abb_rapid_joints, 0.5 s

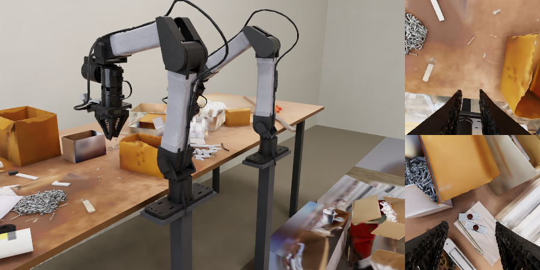R joints 13 90 54 -23 9 12, 376 -172 92, 53 -5 -84, -4 -100 3, 65. L joints 4 81 69 -74 -1 -6, 250 248 157, 8 2 -100, 16 -99 -1, 26. Camera -580 854 454, 60 -74 -29, -78 -63 0
T_ROB_R: MoveAbsJ [13.2,90.1,54.4,-22.7,9.2,11.7], vmax, fine, tool0;
T_ROB_R: g_MoveTo 65.3;
T_ROB_L: MoveAbsJ [3.6,81.2,69.4,-73.5,-0.7,-6.4], vmax, fine, tool0;
T_ROB_L: g_MoveTo 26.2;

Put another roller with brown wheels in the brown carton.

T_ROB_R: MoveAbsJ [12.1,95.1,51.0,-13.3,5.9,9.6], vmax, fine, tool0;
T_ROB_L: g_MoveTo 26.0;
